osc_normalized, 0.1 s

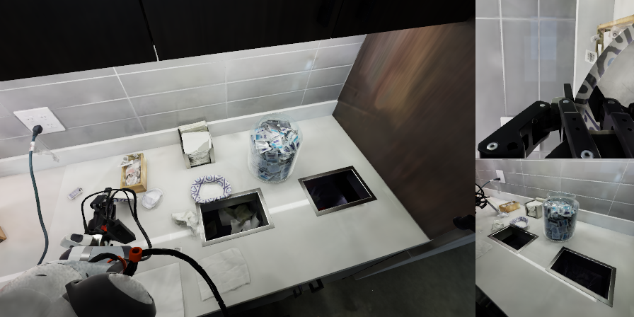R 624 377 138, 100 -10 -1, -1 0 -100, 22. Camera 143 -2 855, 60 -13 -79, -20 -98 0

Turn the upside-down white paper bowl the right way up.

[-0.070, 0.009, 0.010, 0.005, 0.001, 0.033, 0.48]
